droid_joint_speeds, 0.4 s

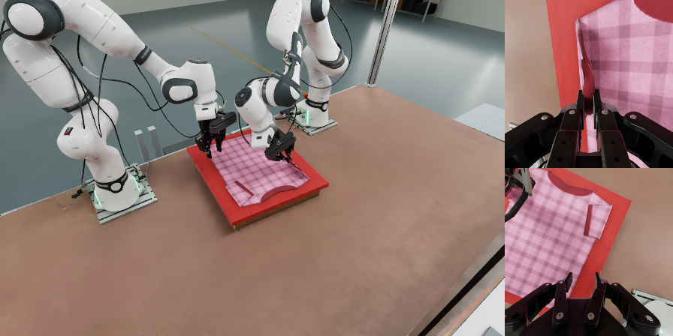R joints 52 -20 23 -158 1 142 57, 125 -157 175, 13 0 -99, 29 -96 3, 53. L joints -91 27 29 -107 7 108 -56, 290 84 144, 16 49 -86, -15 -85 -51, 12. Camera 962 -546 878, -63 43 -65, 56 83 0

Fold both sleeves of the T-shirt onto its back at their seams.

[-0.01, 0.01, 0.01, 0.01, 0.02, -0.01, -0.02, 0.40, 0.05, -0.03, -0.05, -0.02, 0.01, 0.01, -0.01, 0.64]
